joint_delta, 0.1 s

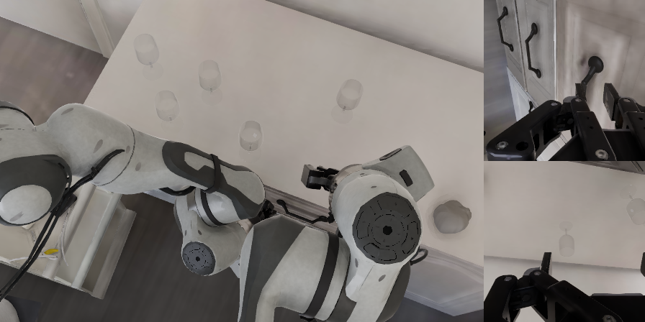R joints -4 -62 -7 -162 -2 127 -6, 351 -359 384, 47 2 -88, 1 100 3, 87. L joints -26 52 -30 -109 122 148 -50, 377 -247 -51, 52 -33 -79, 80 -13 58, 24. Camera 40 -246 1213, 35 7 -94, 20 -98 0

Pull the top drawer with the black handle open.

L493562499575574538483501
